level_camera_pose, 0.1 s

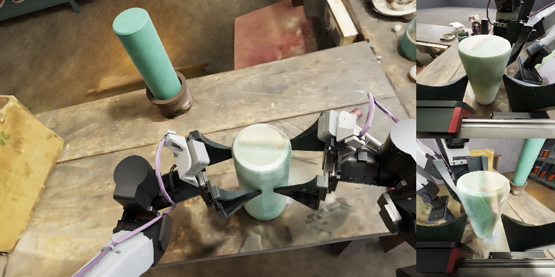R 25 522 234, -97 2 24, 24 3 97, 87. L -44 518 231, 96 1 29, 29 -5 -96, 87. Camera 701, -19 84 50, 98 22 0
R506631309403502524524503597087 L489629308596501529529495404087

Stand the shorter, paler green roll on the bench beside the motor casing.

R508629310404500527527501596087 L488629309594501533533497406087
